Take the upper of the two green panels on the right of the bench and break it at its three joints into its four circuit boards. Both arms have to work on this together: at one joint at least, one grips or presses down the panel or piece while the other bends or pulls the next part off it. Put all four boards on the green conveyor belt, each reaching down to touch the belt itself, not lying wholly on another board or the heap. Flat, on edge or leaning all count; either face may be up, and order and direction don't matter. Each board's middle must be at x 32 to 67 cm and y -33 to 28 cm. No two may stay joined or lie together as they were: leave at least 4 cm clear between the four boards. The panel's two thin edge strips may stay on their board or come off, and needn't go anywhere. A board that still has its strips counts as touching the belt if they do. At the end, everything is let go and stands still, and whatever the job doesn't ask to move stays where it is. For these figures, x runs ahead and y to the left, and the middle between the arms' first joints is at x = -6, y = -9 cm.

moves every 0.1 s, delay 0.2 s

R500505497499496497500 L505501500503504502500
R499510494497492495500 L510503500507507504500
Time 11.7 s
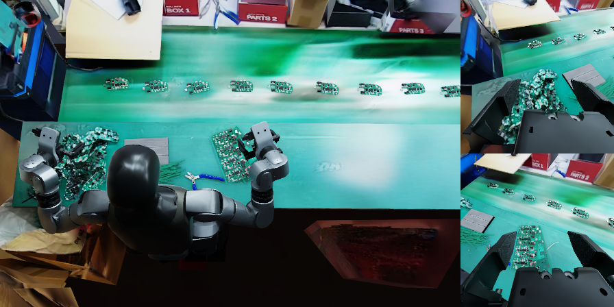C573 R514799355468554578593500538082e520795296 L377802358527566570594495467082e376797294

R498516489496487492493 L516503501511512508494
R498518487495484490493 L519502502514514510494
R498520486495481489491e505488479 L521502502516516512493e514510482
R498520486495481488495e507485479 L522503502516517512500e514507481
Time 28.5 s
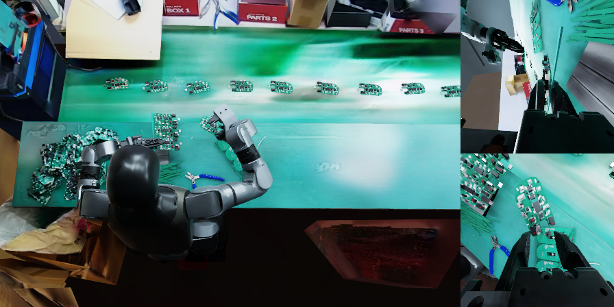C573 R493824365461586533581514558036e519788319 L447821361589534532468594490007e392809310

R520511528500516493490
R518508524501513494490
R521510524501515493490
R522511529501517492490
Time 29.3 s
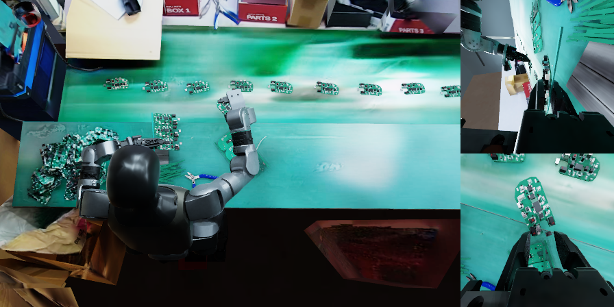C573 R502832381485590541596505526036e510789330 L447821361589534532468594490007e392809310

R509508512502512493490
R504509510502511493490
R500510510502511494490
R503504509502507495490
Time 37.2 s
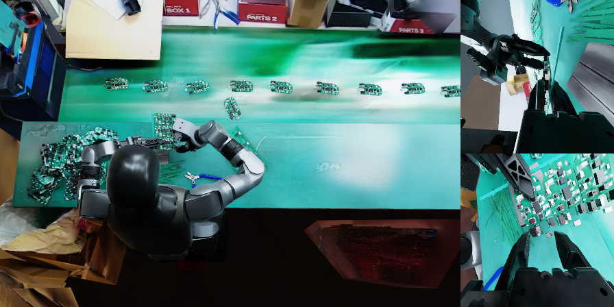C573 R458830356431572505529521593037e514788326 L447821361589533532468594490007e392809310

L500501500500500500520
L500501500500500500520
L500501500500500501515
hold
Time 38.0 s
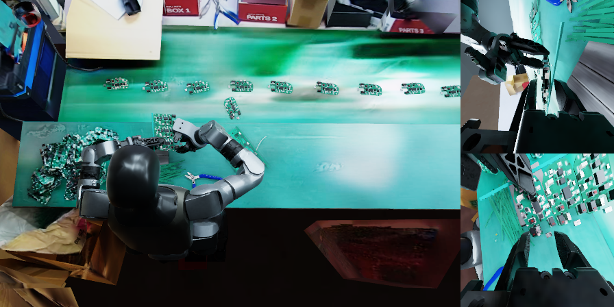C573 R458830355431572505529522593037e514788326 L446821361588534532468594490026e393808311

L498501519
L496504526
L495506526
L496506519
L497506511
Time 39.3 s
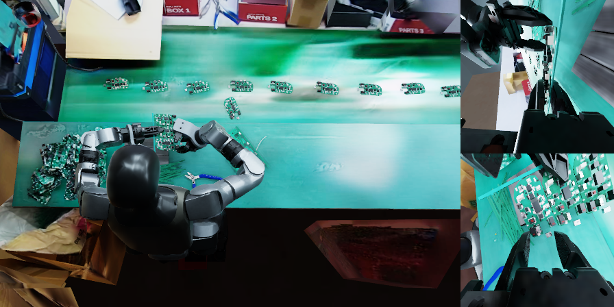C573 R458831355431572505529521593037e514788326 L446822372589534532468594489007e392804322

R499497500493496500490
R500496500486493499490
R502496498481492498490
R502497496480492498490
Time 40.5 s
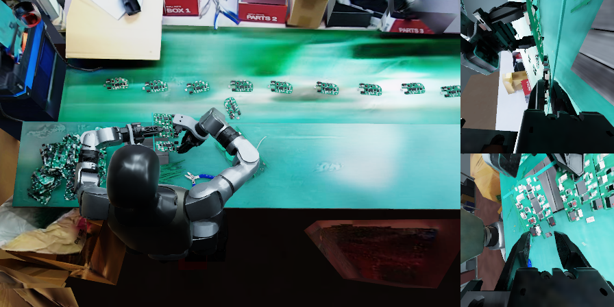C573 R460826352433571478518544588037e511783333 L445823372588535532467594489007e392803322

R504494499504504500490
R504494500504503500490 Le495497499
R504494501504503500490 Le495497499
R504495501504503499490
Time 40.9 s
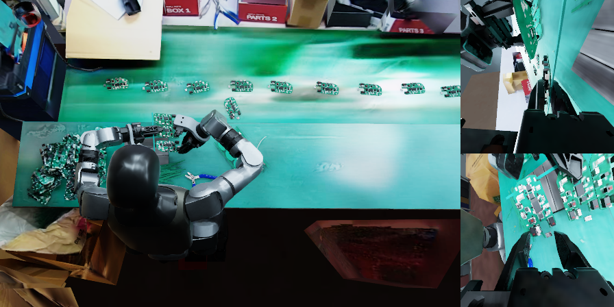C573 R461824351432572484520539590037e513782331 L445823372588535532467594489007e392803322

R503498500502502499490 L502496501
R502499500 L500498501
R502501501 L499498501
R502501501
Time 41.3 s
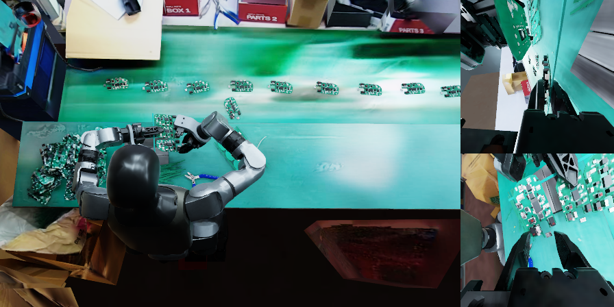C573 R461822351432572488521536591037e515782329 L446823372588535531467594489007e391803322

R502501501
R502501501
R502501501
R502501501
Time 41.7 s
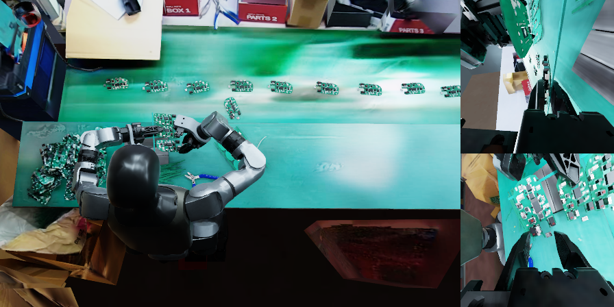C573 R461822351432572488521536591037e515782329 L445822372588534532468594489007e391803322

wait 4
R505500505500505498490
R511500511501510497490
R517500517500516494490
R521499520501519493490
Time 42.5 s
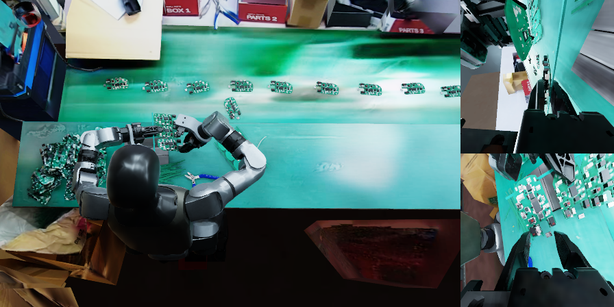C573 R463822353433573490526535590037e515781329 L445822372588534532467594489007e391803322

R523499521500521492490
R524499523501522492490
R522501523500522492490
R521502523500522492490
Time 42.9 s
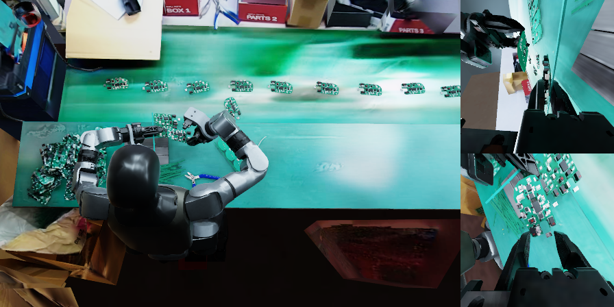C573 R469822359439579506548531582037e516781328 L445822372588534532467594489007e391803322

R516506525500522492490
R513508527500522491490
R508511528501521491490
R510512529501522491490
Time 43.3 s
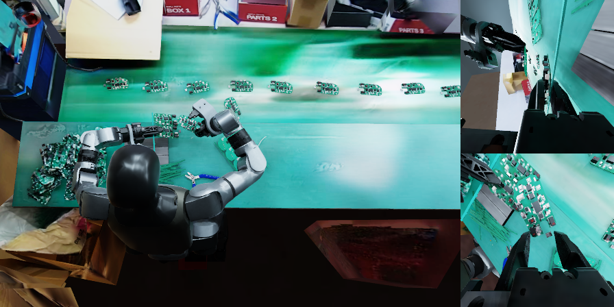C573 R475824367451585521571525566037e514783329 L445822372588534532467594489007e391803322

R510514530501522490490e478507513
R510514531501522490490e477504513
R506515525501522491490
R501516522501521491490
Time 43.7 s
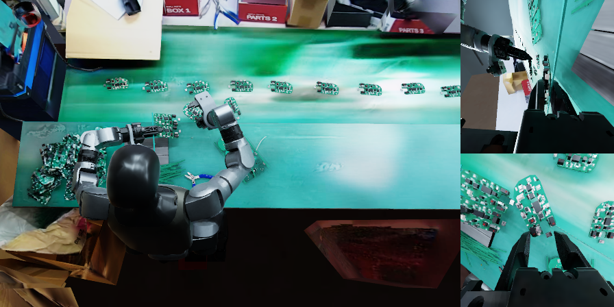C573 R476829377467589532587516546037e506788334 L445822372588534532467594489007e391803322

R504515517502522490490
R507517512501522488490
R504515510502520490490e480510499
R504514508502517491490e487506499
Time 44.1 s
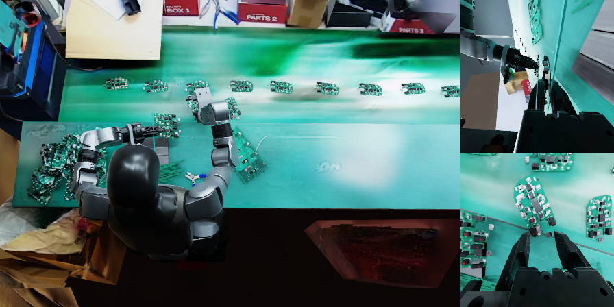C573 R475835384484591538597507522037e496791336 L445822372588534532467594489007e391803322

R499510507502513494490
R495508505502508496490
R497505504502505497490
R498504505502503497490
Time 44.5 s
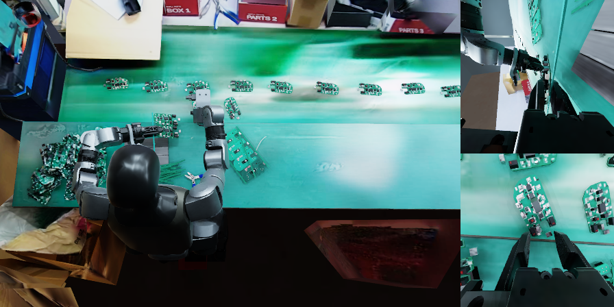C573 R475841386500592540600499502037e490795336 L445822372588534532467594489007e391803322

R498504504501502496490
R498502503501500496490
R497500504502498497490
R497501504503498498490
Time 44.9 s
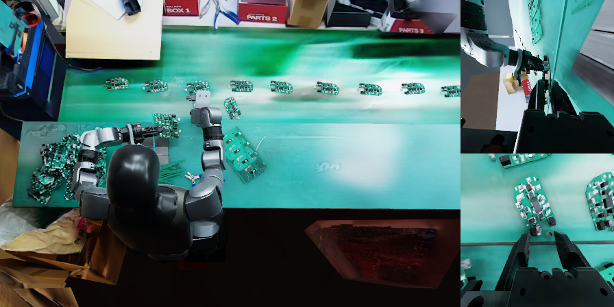C573 R475844387504592539600497496037e488795335 L445822372588534532467594489007e391803322

R497501504502498498490
R497500503502498498515
R497499503502497498515
R497498502502497498512
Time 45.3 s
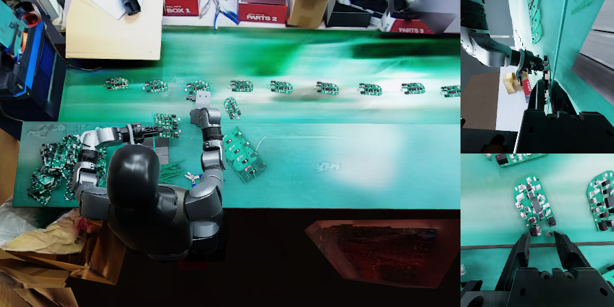C573 R475845387505592540600497495037e488796335 L445822372588534532467594489007e391803322

R497498502501497498500
R497498501501498498500
R498498501
R498498501
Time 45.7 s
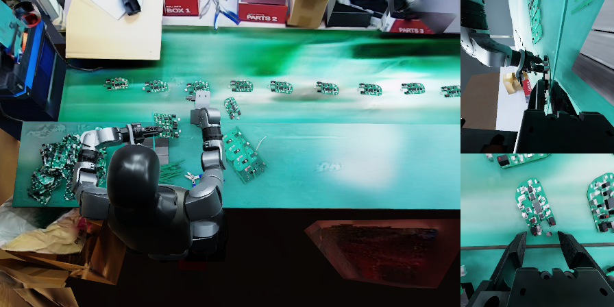C573 R475845388505591541600496496049e488795335 L445822372588534532467594489007e391803322

hold
hold
hold
hold
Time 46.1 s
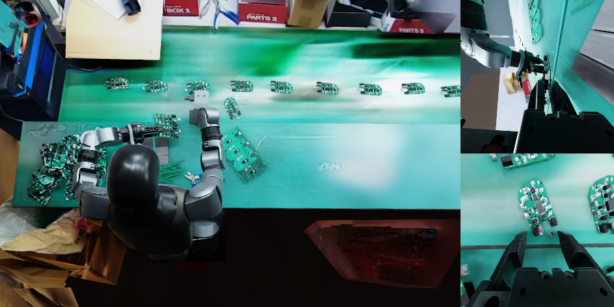C573 R474845388505591541600496497049e488795335 L445822372588534532467594489007e391803322

R500495500 L500498498501502498494
R500489499500499502500 L499496497502503497494
R501484498500497507500 L498494494504506497494
R500481498501495512500 L498494492504507497494
R501482497501493516500 L498492492505509496494
R501484496500492520500 L499492491504509496494
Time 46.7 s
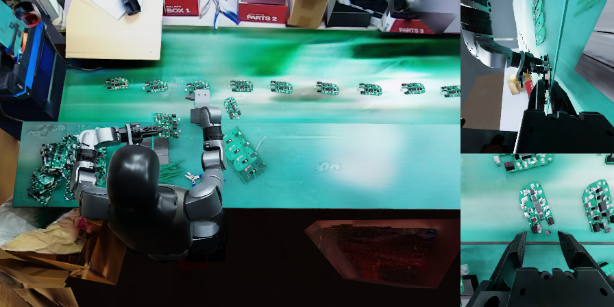C573 R476841387503591541600498499049e490795335 L445820371591529529471596494007e390802322

R500485495499491522500 L498493491504509496494
R498487494499490523500 L498493490504508496494e491489504
R499487494499490523500e531481497 L497494491505508496494e490488505
R499485496500491523500e528479497 L498493492505509496494
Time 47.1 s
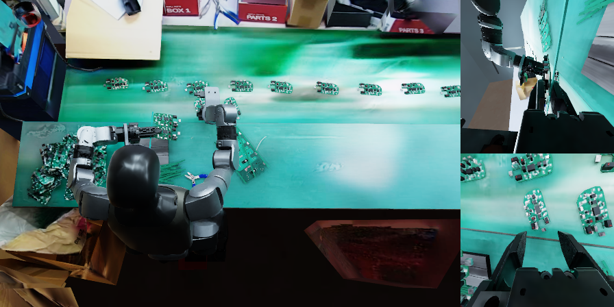C573 R478835386480589541598518507049e498792335 L444816368595522521477597502007e389799324

R500485496500492523500 L501492491505509495494
R498485496500491524500 L498493492504508496494
R503484498500492522500 L498493492504508497494
R506485498500493521500 L500492492505509497494
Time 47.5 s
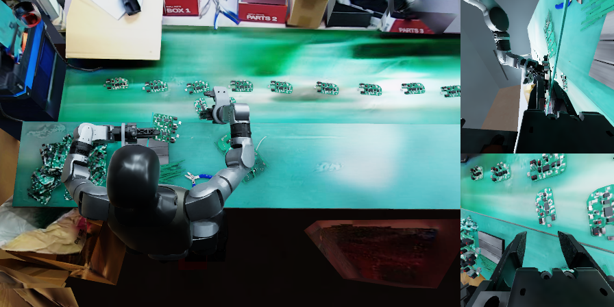C573 R479829384453580537588544518049e507785334 L444813365598514512484598511007e386796326

R505483495500493521500 L501492493505509496494
R504480493500492520500 L502492493505508496494
R500474488499492519495 L503493495505508496494e497489507
R494468485499491520495 L503492495505508496494e497488507
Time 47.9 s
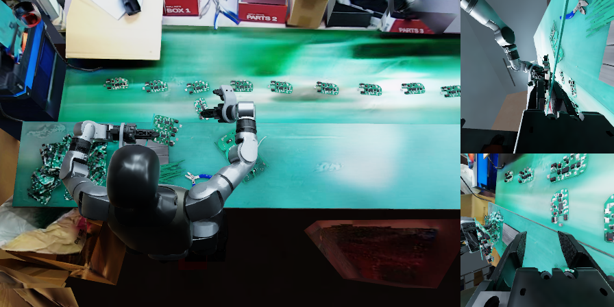C573 R479823382430565530572565526049e509780336 L444809362600508502492598517007e386794328

R490464482498491520492 L503492495505507496494
R487463481498490520494 L504492494504507495494
R491472488499494514500 L502494497504505497494
R490471488499494515494 L502495497504505498494
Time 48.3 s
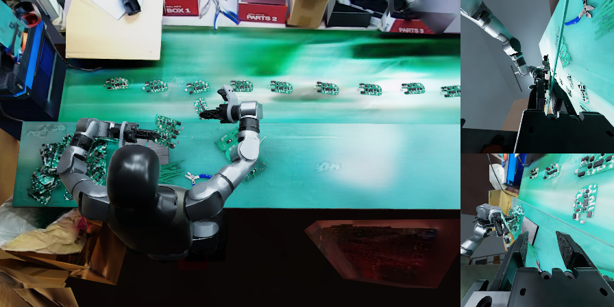C573 R477813377415548520552579532042e510778336 L446806360600502493499597523007e385791330

R490471487498494515495 L503494497504505497494
R492474488498495514500 L503495498504505498494e500491506
R491479489499495513500 L502495498504504498494e499489506
R491482490499496512500 L501495498502504497494
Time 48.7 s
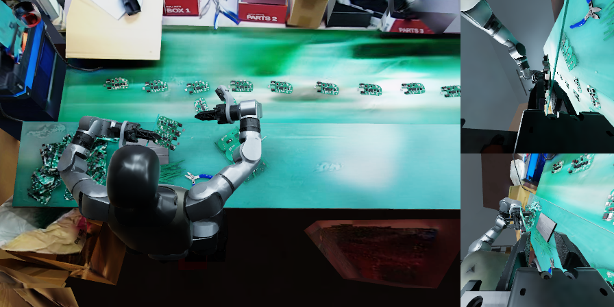C573 R473804372407534510536587535036e512777335 L447803358599499486505596527007e386789331

R491483491499496512500 L502495498502503497494
R493484493500497511500 L502495500502503497494
R496487497500499508500 L501498501
R496490498500500507500 L501498501502501499494
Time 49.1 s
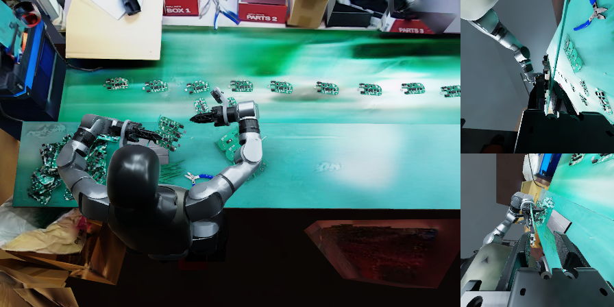C573 R470799367403524502523591535036e512778334 L447801357598496481510595529007e386787333

R496491498500500507500 L500499501502501500494
R495492498500500507500e502497499 L500498501e499492504
R496493499500500506500e502496499 L500498501502501500494e499492504
R496493499501500506500 L501497501502501498494
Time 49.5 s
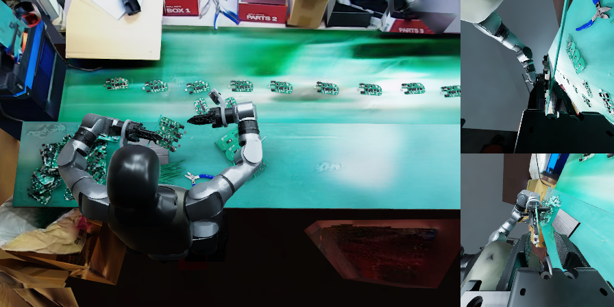C573 R468798365402518499517592535036e512778333 L448801356598495478511595530007e386787334

R496494499501500506500 L501498500
R497493500501500506500 L501497502
R500494502501501504500 L500498502
R501494503501502504500 L500499502
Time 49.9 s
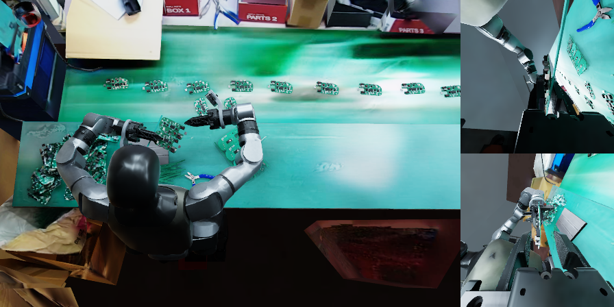C573 R466797364401514496512593535036e513778333 L448800356597494477513594531007e386785334

R502495504501502503500 L500499502
R502495504501502503500 L499499503
R502495504501502502500 L499499503
R502496503 L499499503
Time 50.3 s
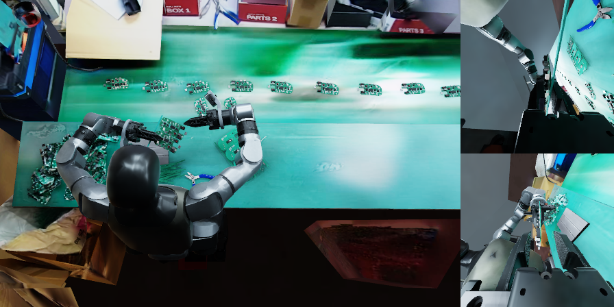C573 R466797363401513496510593535036e513778333 L448800355597494476513594531007e386785334

R501496503
R501498502
hold
hold
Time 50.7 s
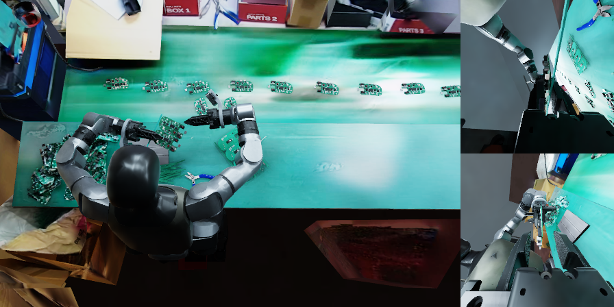C573 R466796364401511497510593535036e513778333 L448800356597494477513594532007e386785334

hold
R487500499
R474500497
R467501495
R469501495
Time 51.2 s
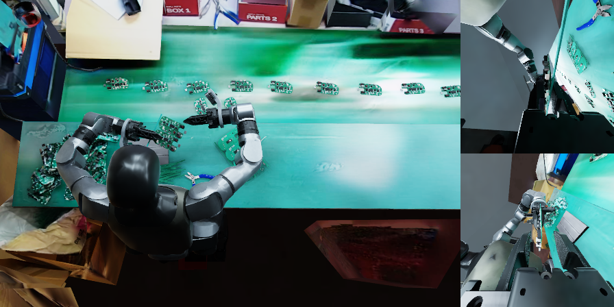C573 R464796365401512498510593536036e512779333 L448800356597494477513594532007e386785334

R480500497
R488500498499499501494
R493501498499499501494
R495501497498499500489
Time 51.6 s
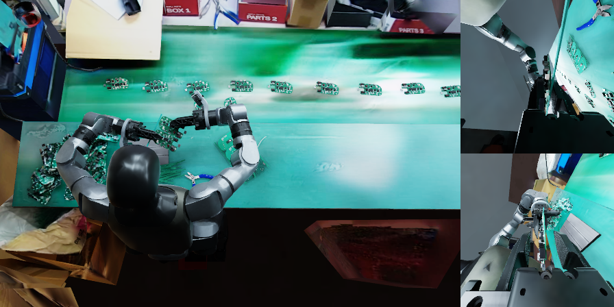C573 R455796364401511498510593536034e510782333 L448800356597494477513594532007e386785334

R497500498499500500491
R498500498499500500473
R498500498499499501477 Le500495502
R498501497499499500490 Le500495502
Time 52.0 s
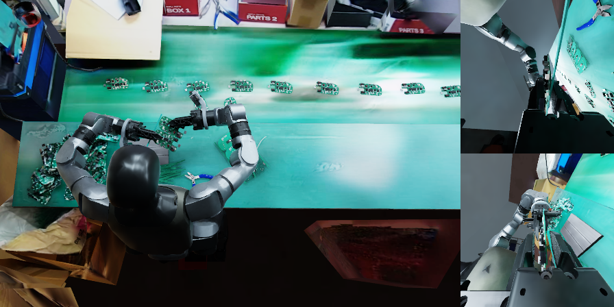C573 R454796364401511498510593536016e510783334 L448800356597494477513594532007e386785335

R498501497499499501492
R498501497499499500492
R499500498499499500492
R499499497504499498492 L500499500497500501494
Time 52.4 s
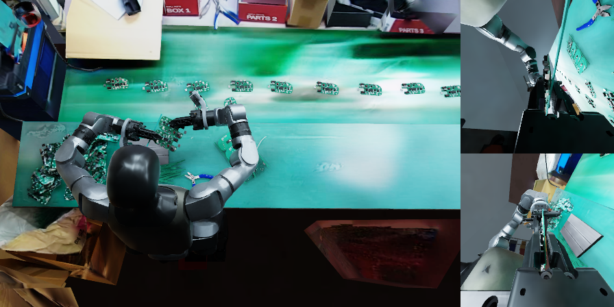C573 R453796364401511498510593535008e510783333 L448800356597495477513594532007e386784335

R499498497509500496492 L500499500494500502494
R498496498512501495492 L500498499492499504494
R499495499512501495492 L500497500492499504494
R499494501511501496492 L499498499494499503494
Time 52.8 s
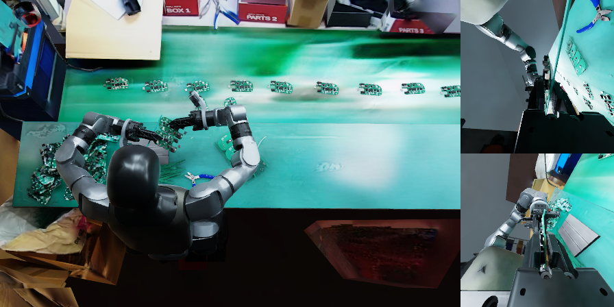C573 R453797363401515499513590541008e511783333 L448800356597495477511595528007e386783335

R501494503509501497492 L498499499495499502494
R501494503505500499492 L496502500
R502494504 L494505500
R502495504 L494505500
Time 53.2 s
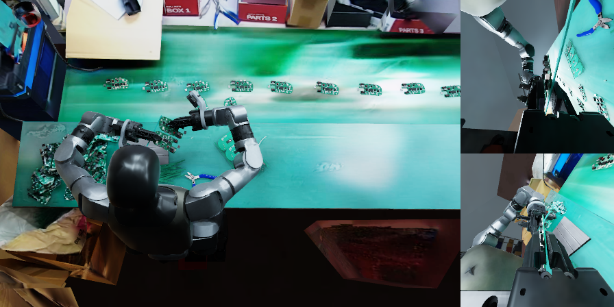C573 R453796363402520501518584550008e513782331 L448800356598497478508598521007e386783335

R503497503 L494508502
R503499504 L495507501
R503498504 L495508502
R503498504 L495507502
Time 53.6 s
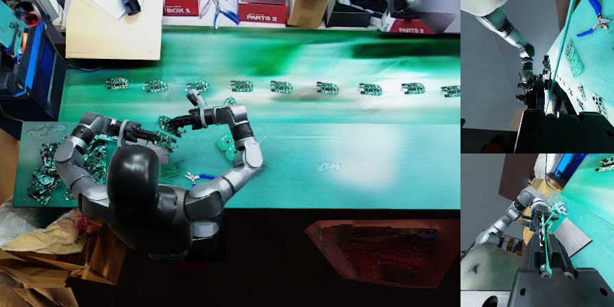C573 R453794363402519500516584551008e512782332 L446801356598496479508598520007e386783335

R503498504 L494508502
R503497504 L495506502
R503497504 L497504501
R503497504 L498503500
